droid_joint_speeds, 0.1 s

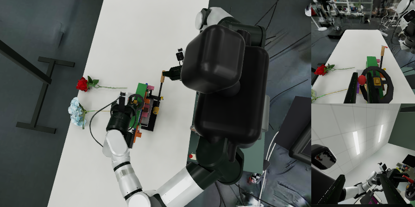R joints -33 -52 93 -111 129 96 108, 194 -107 405, 61 37 70, 73 7 -68, 79. L joints -67 66 -62 -97 -45 -37 -13, 376 37 311, 4 -87 -49, -100 -4 0, 17. Camera 198 234 1250, 5 -22 -97, -98 -22 0

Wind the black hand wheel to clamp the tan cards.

[0.00, 0.00, 0.00, 0.00, 0.00, 0.00, 0.00, 0.10, -0.07, -0.06, -0.05, -0.01, -0.06, 0.06, -0.09, 0.89]
